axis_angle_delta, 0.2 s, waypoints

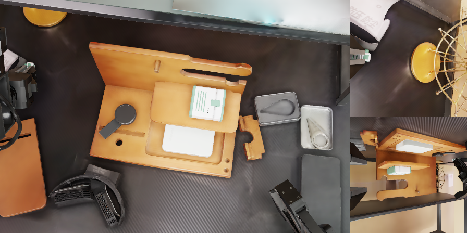R 274 -104 100, 78 63 0, 0 0 100, 34. L 440 411 24, 65 9 -75, 13 -99 0, 7. Camera 141 56 834, 30 5 -95, 17 -99 0

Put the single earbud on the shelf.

right position: 0.0 0.0 0.0; rotation: -0.31 0.15 0.94 0.1; gripper: 3.5
left position: -0.7 -0.8 3.2; rotation: 0.30 -0.95 -0.11 0.4; gripper: 0.0
